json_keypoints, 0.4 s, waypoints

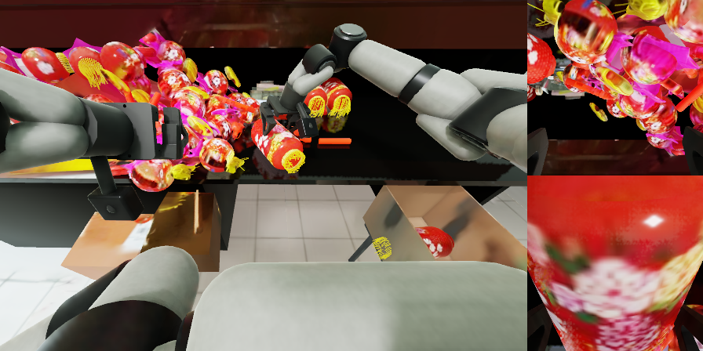R 517 21 85, 15 29 -94, -44 87 20, 80. L 319 238 196, 80 -2 -61, 3 100 0, 89. Base. Camera 63 60 360, 71 1 -71, 0 -100 -1
{"right": {"points": [499.0, -13.7, 198.2, 539.3, -22.4, 74.9, 495.0, 65.0, 94.9]}, "left": {"points": [223.8, 240.8, 268.4, 320.7, 292.6, 195.7, 317.9, 183.8, 195.8]}, "base": [0.0, 0.0, 0.000]}

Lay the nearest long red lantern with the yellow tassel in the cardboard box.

{"right": {"points": [493.1, -11.5, 250.7, 531.4, -16.4, 127.4, 489.2, 66.8, 148.0]}, "left": {"points": [223.8, 240.7, 268.4, 320.7, 292.6, 195.7, 317.9, 183.8, 195.8]}, "base": [-0.3, 0.0, 0.000]}
